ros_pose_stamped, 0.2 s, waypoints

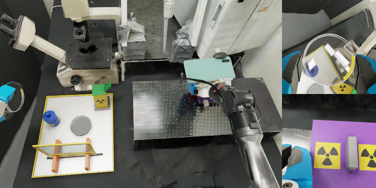R 396 -295 194, 65 -3 -76, -5 -100 0, 0. L 396 380 222, 71 5 -71, 64 -46 61, 97. Camera -3 10 856, 50 -12 -86, -14 -99 6
right_pose: {position: {x: 0.3957, y: -0.2952, z: 0.1939}, orientation: {x: 0.937, y: -0.025, z: 0.350, w: 0.007}}
right_gripper: {position: 0.0000}
left_pose: {position: {x: 0.3958, y: 0.3798, z: 0.2219}, orientation: {x: 0.784, y: 0.488, z: 0.338, w: 0.179}}
left_gripper: {position: 0.0973}

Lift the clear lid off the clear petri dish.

right_pose: {position: {x: 0.3938, y: -0.2948, z: 0.2053}, orientation: {x: 0.945, y: -0.025, z: 0.327, w: 0.007}}
right_gripper: {position: 0.0002}
left_pose: {position: {x: 0.3958, y: 0.3798, z: 0.2218}, orientation: {x: 0.783, y: 0.489, z: 0.338, w: 0.180}}
left_gripper: {position: 0.0937}
